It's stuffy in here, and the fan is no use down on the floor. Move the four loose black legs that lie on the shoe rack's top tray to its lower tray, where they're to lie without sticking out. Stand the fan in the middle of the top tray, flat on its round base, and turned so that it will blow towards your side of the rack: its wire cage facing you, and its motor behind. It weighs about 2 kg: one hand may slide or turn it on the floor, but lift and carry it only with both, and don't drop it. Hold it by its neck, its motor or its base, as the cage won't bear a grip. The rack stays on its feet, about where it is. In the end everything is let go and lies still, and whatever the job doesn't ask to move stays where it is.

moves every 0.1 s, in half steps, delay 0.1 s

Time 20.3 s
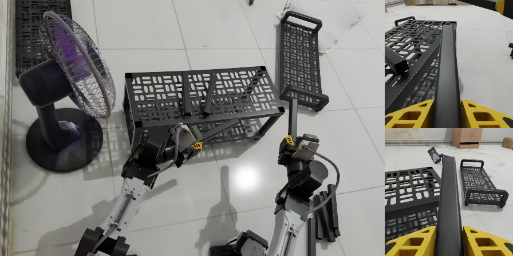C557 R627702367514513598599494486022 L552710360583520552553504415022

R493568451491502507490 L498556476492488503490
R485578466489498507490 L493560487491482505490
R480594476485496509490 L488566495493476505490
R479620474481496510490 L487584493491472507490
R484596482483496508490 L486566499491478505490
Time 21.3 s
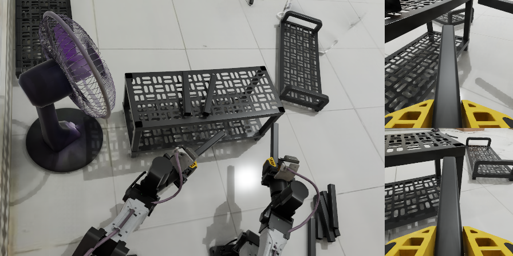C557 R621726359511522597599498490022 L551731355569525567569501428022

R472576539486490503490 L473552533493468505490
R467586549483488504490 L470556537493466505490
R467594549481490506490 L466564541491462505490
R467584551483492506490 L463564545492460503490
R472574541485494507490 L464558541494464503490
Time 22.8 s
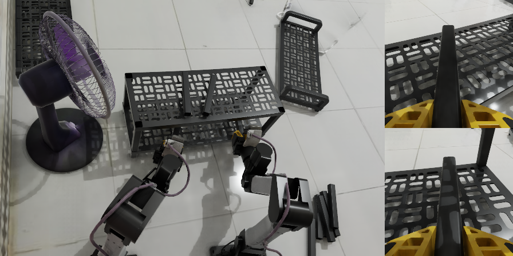C557 R603750399491527596600499510022 L538752380521528594598500478022

R491520525 L472506543502478500490
R494520520 L476508538502484500490
R494520518 L482510538502488500490
R494522520 L486514541500490500490
R492524515 L486514537500492500490
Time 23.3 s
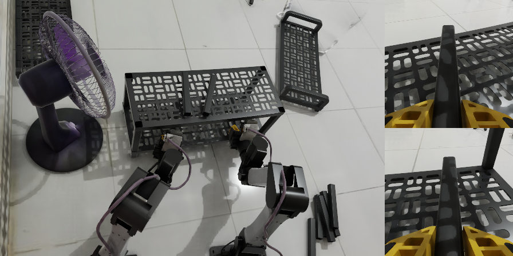C557 R602753406490526596599498511022 L537754386514527595599500486022

R495520514 L487512533500492500490
R495520514 L487512531500494502490
R495520512 L489512529
R495520512 L489512531
R495518508 L489512525
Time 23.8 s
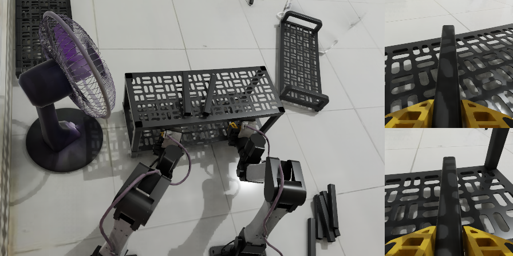C557 R601754410490526596599498510022 L536755390512527595599500488022

R496516502498500504524 L490508521500496500524
R496514498498500504524 L492506517502496500524
R496514496496500504519 L492504515502496500519
R496518496 L491510513
R496518496 L493510513
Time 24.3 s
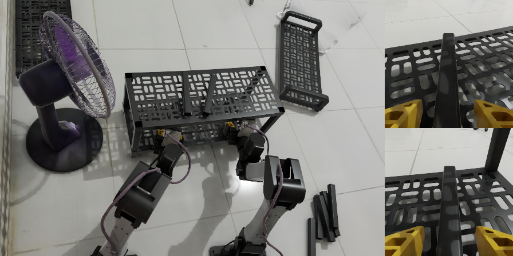C557 R601754411490525596599499510045 L536755391511526596599500488045

R496518496 L493510513
R496518496 L493510513
R496518496 L493510513
R496518496 L493510513
R497518494 L491508509
R497520494 L491504505
R497520494 L496500504
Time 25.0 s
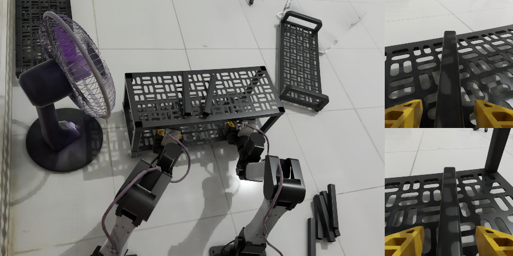C557 R601754411490525596599499510045 L535757393510527596599500489045

R497520494 L496500504
R497520494 L496500504
R497520494 L496500504
R497518494
R497516494
R497512494
R499512494
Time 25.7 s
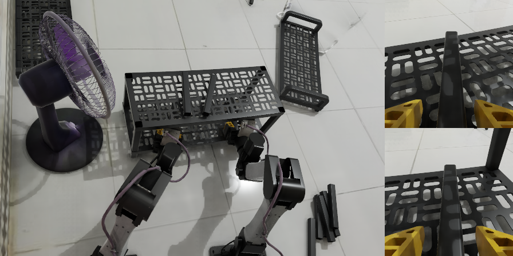C557 R601755411490526596599500510045 L535757393510527596599500490045

R499512494
R499512494
R499512494
R499512494
R498510496
R498510496
R500508496
R500506496
R500504496
R500504496
R500504496
R500504496
R503498468 L499492470
R506490442 L496486441
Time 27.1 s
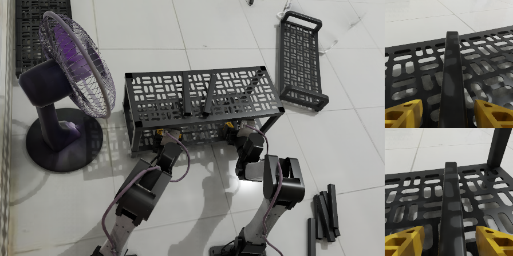C557 R600756410490527596599500510045 L535756393510527596600500490045

R506482442 L492486437
R497456447506500499500 L491474425502498500507
R487450446506500499500 L488470416502496498507
R484444438506502499500 L484474404502492498500
R488452459508502499500 L487480430502494496500
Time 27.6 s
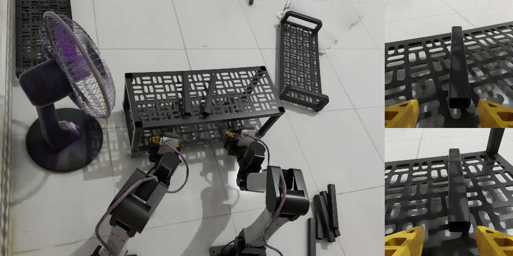C557 R599755398490531595599501511045 L532754382507527596600502492052

R480454464506502499500 L473488433502490498537
R470458463 L459492426502484498537
R456448453 L450488413504482498516
R475452469508506501500 L464486436504486496500
R477456472506508501507 L449488447504484496506
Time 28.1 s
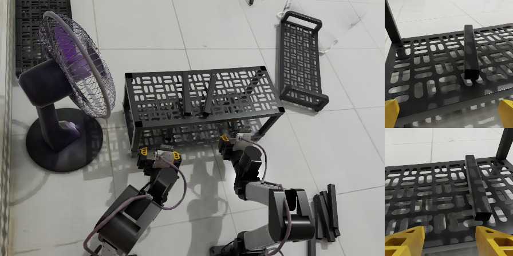C557 R591748390488530595599500513045 L526751369499525597600503500088

R473460467504508502507 L435492449504480496506
R460448462506506503500 L419494444504478498500
R479454472508508503500 L440494458504484498500
R479456474506510503500 L431496467504482498500
R475456471504510500500 L423496470504480500500
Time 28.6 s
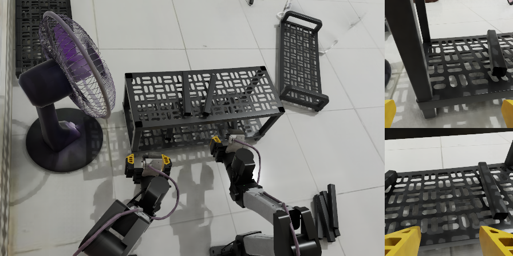C557 R582742384488531594599500513052 L515748362489521597599502511093

R461442470508508503500 L409496469504476500500
R478438484512508503500 L434498473502484500500
R477430490514510505500 L434500477502484502500
R469424487512510505500 L426500480502482502500
R456414481511508507500 L413498481502478504500
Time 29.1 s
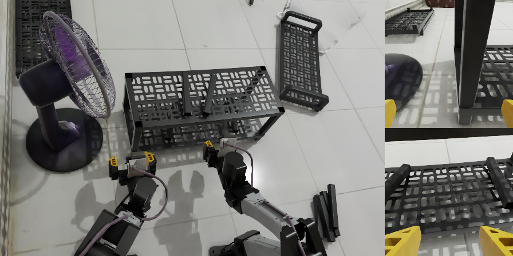C557 R572739377489535593599497513052 L498745360471516594596501529093

R475420491515510508500 L441500482500488502500
R477420494515512510500 L445500488500488502500
R471424489511510507500 L438498494500486502500
R457416484511508507500 L426496499500482502500
R473422491513510509500 L452496499500490502500
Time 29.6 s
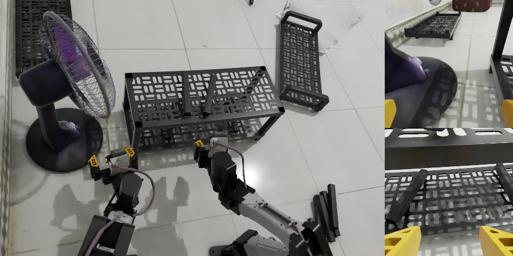C557 R564732373489535593599497513052 L483743359457514589590502544093

R474422495513510509500 L455488512502492500500
R470424497509512509500 L448482521504488500500
R456418496509510509500 L435478528506484501500
R470434499509510509500 L458486520504490500500
R475436508507510507500 L456486522502492500500
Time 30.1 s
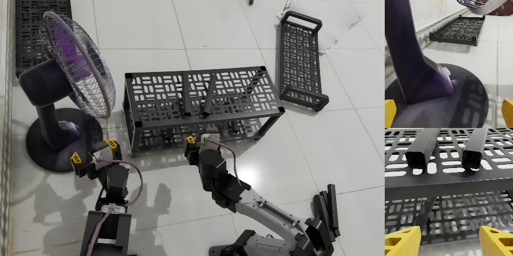C557 R554721370489532594599498512052 L468741361444512582582502557093

R472436515506510505500 L447484525502490500500
R462430518507508507500 L441482528504488500500
R468436515507508507500 L455488524502490500500
R484448520505508507500 L466492519500494500500
R493454527506506505500 L472490517502496500500
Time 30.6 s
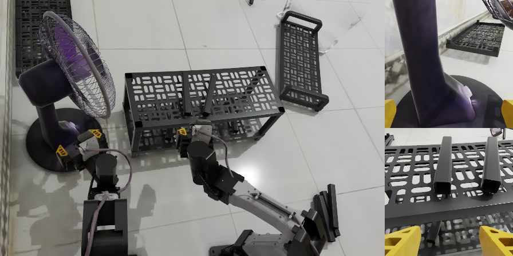C557 R546713373492532594600498509052 L456738366434510575575501566093

R499458530506506505500 L474492516500496500500
R501462528506504505500 L483498512498498500500
R504464524504504502500 L487496511500498500500
R502466522 L489500509
R500466522 L487500509498498500500
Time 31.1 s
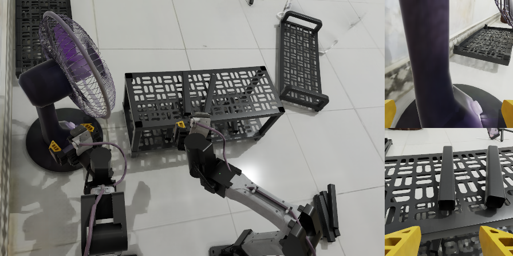C557 R545710376494531595600499507052 L451736368430509571572500570094

R500468522 L487498509
R500470520 L489496509500498500500
R498472516 L493500505
R501476512 L500502504
R501478510
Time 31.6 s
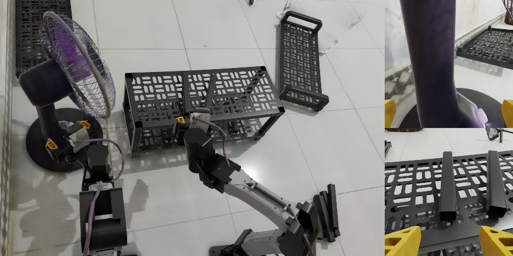C557 R544708379494531595600499506052 L448735370429508570570500571094

R503478508 L502502502
R503478508 L502504502
R503478508 L502504502
R503478508 L504502502
R503478508 L504500502
R501480506 L504500502
R500486504 L504500502
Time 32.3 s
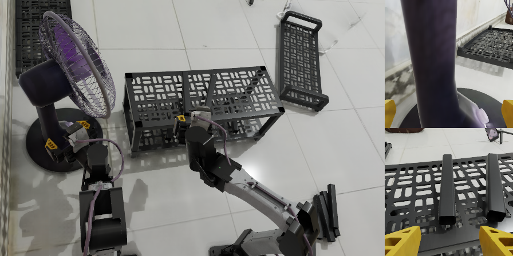C557 R544707380494530595600500506052 L448735370429508570570500572094

R500492502 L504500502
R500496500 L504500502
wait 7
L502496500
L502496500
hold
hold
hold
hold
hold
R500506520502500502495
R498516540502500502495
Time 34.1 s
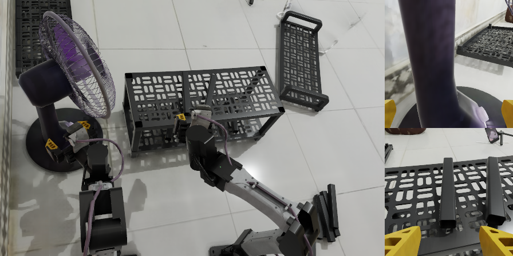C557 R544706380494530595600500507051 L448736370429509570570500571094

R493528552
R487540547
R486534539496496496500
R489522525
R490514521
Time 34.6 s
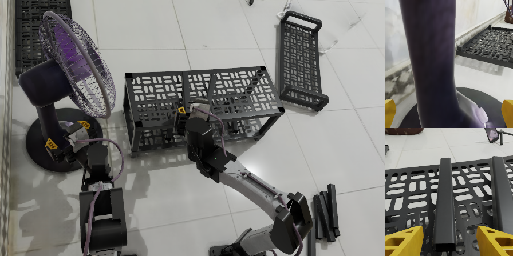C557 R544710389495530595600500506047 L448735370429509570570500571094

R490512519
R490514521
R492516519
R492516519
R492514519
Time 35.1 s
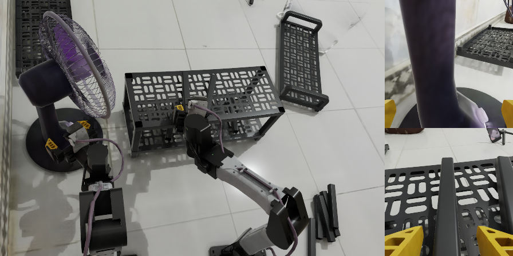C557 R543712393494530595600500506047 L448735370429509570570500571094

R492514517
R493512511
R495510508
R496506504
R496506504
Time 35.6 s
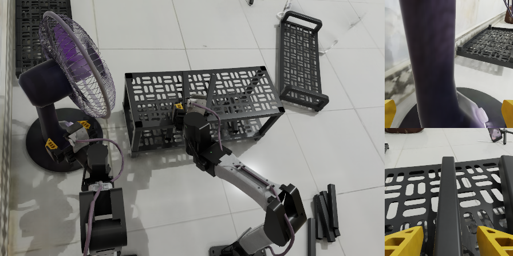C557 R543713395494530595600500506047 L448735370429509570570500571094

R496506504
R496506504
R496506504
R496506504
R496506504
R498504502
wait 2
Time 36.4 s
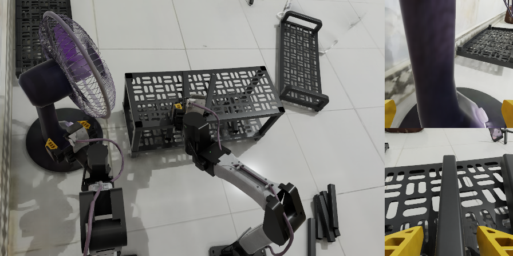C557 R542714395494530595600500507047 L448735370429509570570500571094

hold
R500500500502500502460
R500500500502500500460
R500504500500500500477
R502506498498500498479
R502506498498500500479
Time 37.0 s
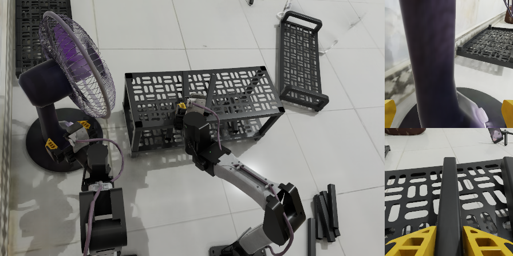C557 R542713395493529596600500507022 L448735370429509570570500571094

R502506498498500500479
R498490502502500502490
R495472506506500505490
R495456508507500507490
R493448507509500509490
R495466506505500507490
R500486502
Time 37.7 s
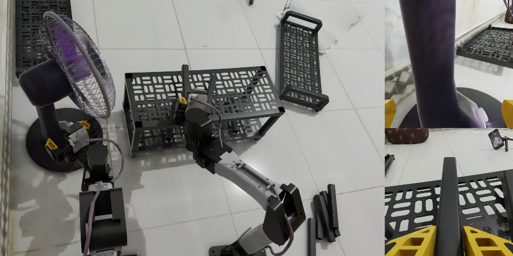C557 R541705397492524597600505507022 L448735370429509570570500571094

hold
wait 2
R511490473504504500490
R524480446506508501490
R530480445508510501490
R535478427510514501490
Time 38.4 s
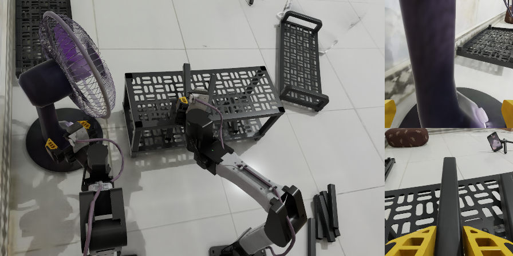C557 R542704394493522597600505507022 L448735370429509570570500571094

R542488420510516499490
R545498408508518499490
R541498434506516499490
R543504434508516499490
R546518426508518499490
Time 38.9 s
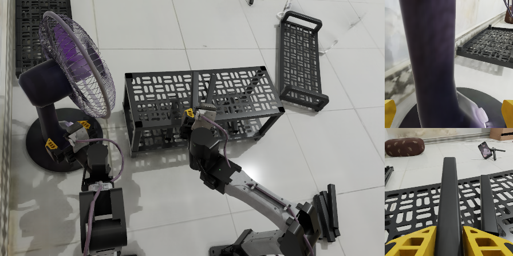C557 R546700381498516599600505502022 L448735370429509570570500571094

R549524412508518499490
R543516434506516499490
R549520437506518499490
R549530431506518499490
R553538417506518499490
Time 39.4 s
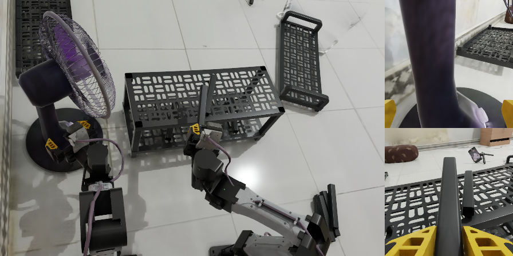C557 R551702368503511599600505496022 L448735370429509570570500571094

R544528438506516499490
R548532441506516501490
R549544437506516499490
R552554425506516499490
R546542446504516498490
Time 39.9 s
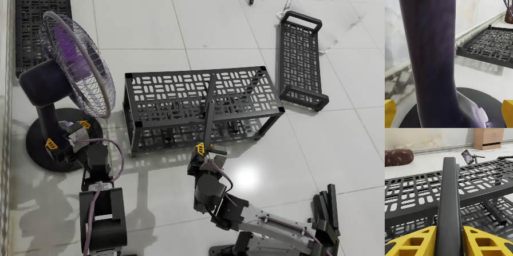C557 R557707354507506600600506493022 L448735370429509570570500571094

R547552454504516498490
R549564455504512500490
R550580447502510496490
R542560460502510498490
R537564476502508500490
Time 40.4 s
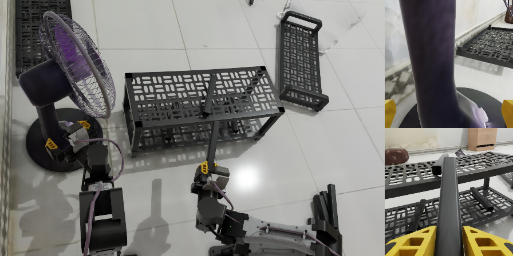C557 R563718344511504599599504489022 L448735370429509570570500571094

R536578485502506500490
R534596485500502496490
R525576488497502490490
R517574508491498487490
R511574527488496497490
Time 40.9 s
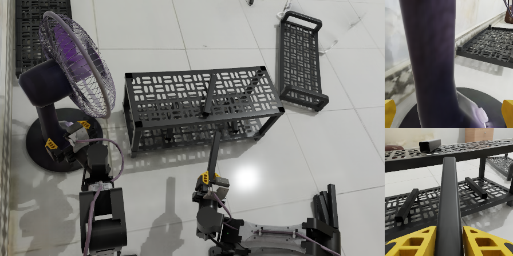C557 R566729343512504599599504488022 L448735370429509570570500571094

R508590539484492496490
R502570524488490495490
R494558536486486495490
R491550551484484494490
R487554567481482490490
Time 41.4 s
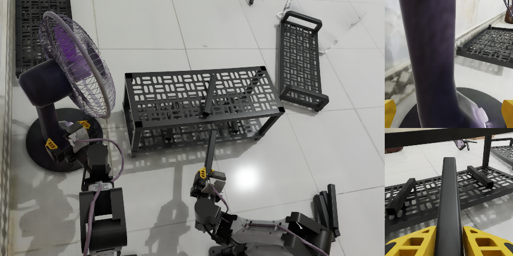C557 R567739352511510599599505488022 L448735370429509570570500571094

R481540546485480492490
R471526551488478495490
R470518563490480499490
R470522575488480497490
R473518552492482497490
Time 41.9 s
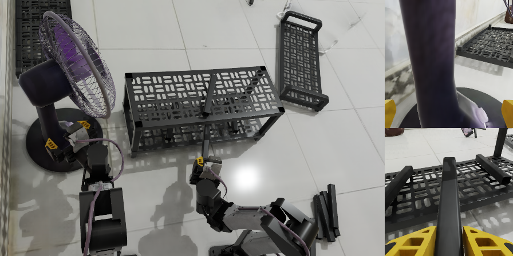C557 R566747365506520598600501494022 L448735370429509570570500571094

R473514552494480497490
R474516562494480497490
R476518576492480497490
R477514552494482497490
R475514552496480498490
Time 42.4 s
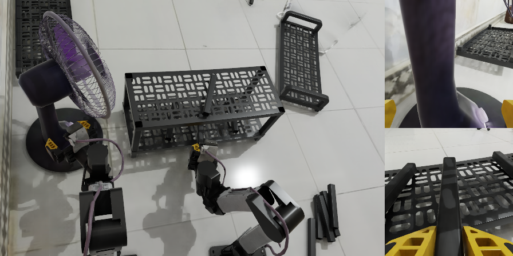C557 R563750380499524597600501501022 L448735370429509570570500571094

R476516556498482498490
R480518560498484498490
R481516548496486498490
R483510526498488498490
R486510521498492500490
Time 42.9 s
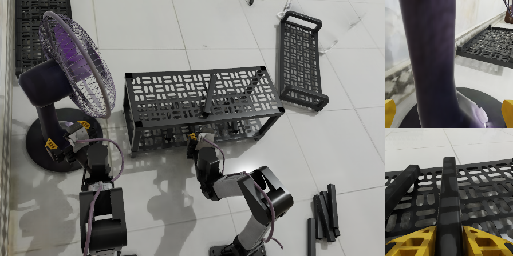C557 R560753392492526596600501509022 L448735370429509570570500571094

R490516519498494498490
R494516521
R496512518
R496510516
R494508516
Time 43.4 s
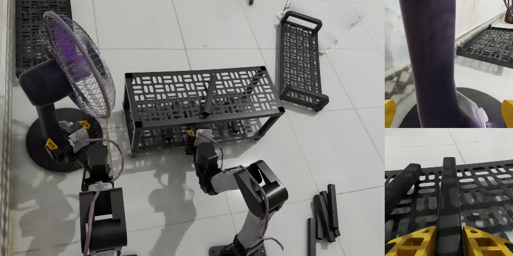C557 R559755396489527596599500511022 L448735370429509570570500571094

R497508514
R497508514
R497506510
R497504506500498500524
R498504500500498500524
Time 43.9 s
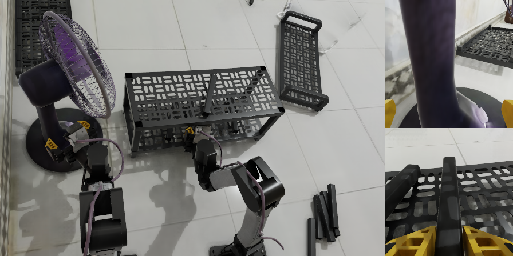C557 R558756399489527596599500511024 L448735370429509570570500571094

R500504500500498500519
R500504498
R500506498
R500506498
R500506498
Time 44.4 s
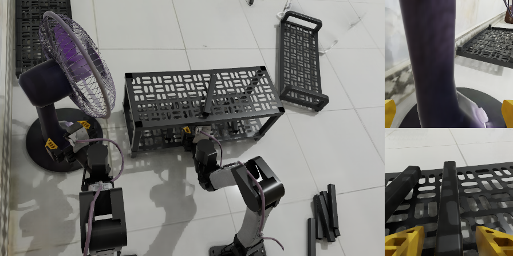C557 R558756399488526596599501512045 L448735370429509570570500571094

R500506498
R500506498
R500506498
R500506498
R500504498
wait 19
R505494468
R508488441
R507478450
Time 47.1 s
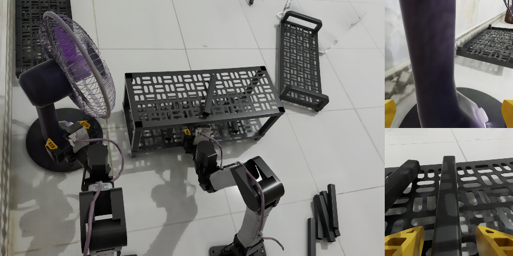C557 R559758397488528595599500512045 L448735370429509570570500571094

R502448440504506502500
R505430426504512504500
R506396416505520507505
R509374427509528509505
R514360439511534511505
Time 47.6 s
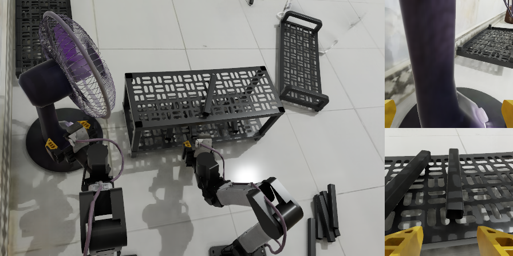C557 R558751381490533594599496513049 L448735370429509570570500571094

R517352449513538513500
R513332471516540518500
R514320481520540520500
R515324508518540520500
R517330528518538518500
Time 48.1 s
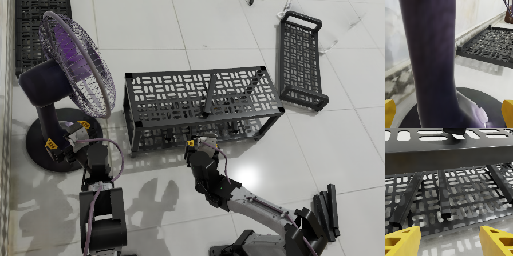C557 R559728371506535593600492497052 L448735370429509570570500571094

R518356556516530518500
R521394572513522513500
R521440552507514507500
R510466525504506502500
R501472506
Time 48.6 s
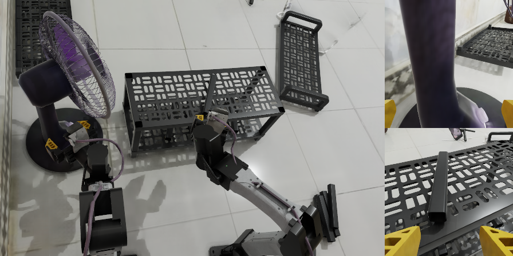C557 R561709381518531594598499482052 L448735370429509570570500571094

R500472504
R502472502504502504500
R502472502504502504500
R502472504506502505500
R502470504506502505500
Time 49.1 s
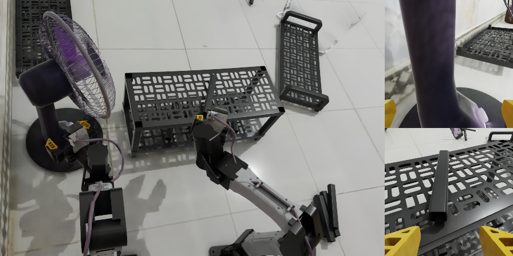C557 R561709382518531593598498482052 L448735370429509570570500571094

R502472504506502505500
R502472504506502505500
R502472504506502505500
R502472504506502505500
R502472504506502505500
R502476502504502504500
R502482500
R502492498
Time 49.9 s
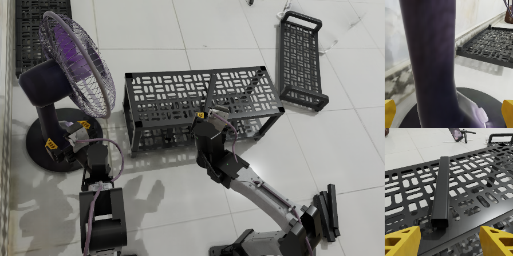C557 R561706382517530594598500482052 L448735370429509570570500571094

R504496498
R504496498
R502496498
R502496498
R502496498
R502496498
R502496498
R502496498
hold
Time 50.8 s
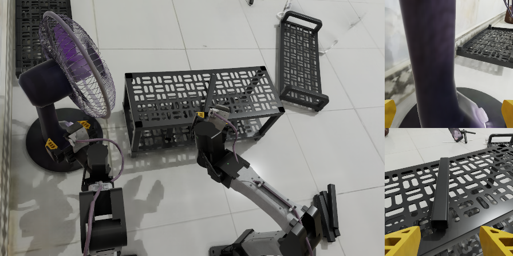C557 R561706382517530594598500482052 L448735370429509570570500571094

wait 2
R500508520 L491500509500492502500
R500516540 L484502519502486502500
R497528554 L473502531504480504500
R491534549 L466496537506478505500
R490530539498494496500 L466492535506480505500
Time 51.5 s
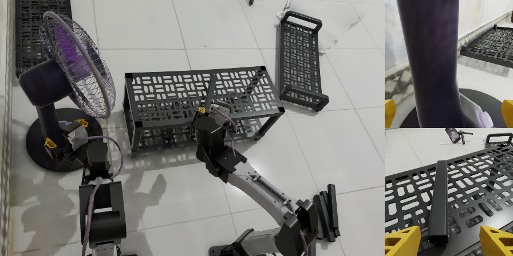C557 R562708388520529594598502479052 L445737372425508566566501575094

R489518525498494496500 L475492526506486505500
R492514521498494496500 L476492522506488505500
R492514521498496496500 L476494520503490506500
R494514523 L476494522501490506500
R492512521 L476496520502490504500
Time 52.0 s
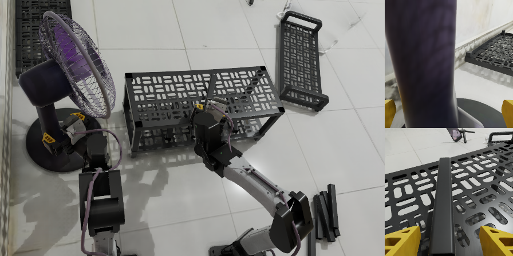C557 R561712393519529594598501479052 L442736376421505562562499579094

R494510520 L474496518502490504500
R492510519 L472496517502490504500
R494510520 L474496518502492504500
R492508515 L479496514502492504500
R493506509 L483496510502494504500
